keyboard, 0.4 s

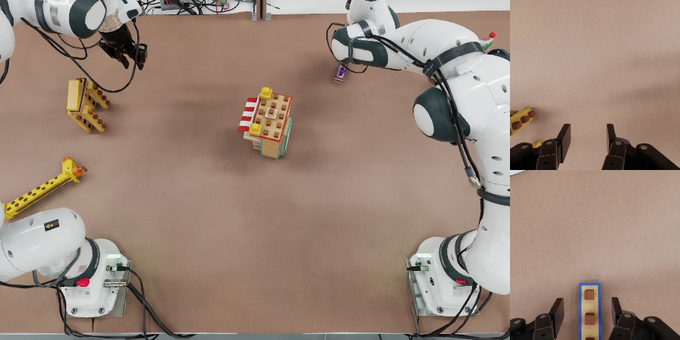R 335 976 836, 9 96 25, 94 0 -34, 56. L -396 835 670, 0 100 -1, 98 0 -18, 44. Camera 1038, -1 94 35, 100 1 0

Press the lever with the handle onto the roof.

R> d3 f17 w4 x1 L> x1
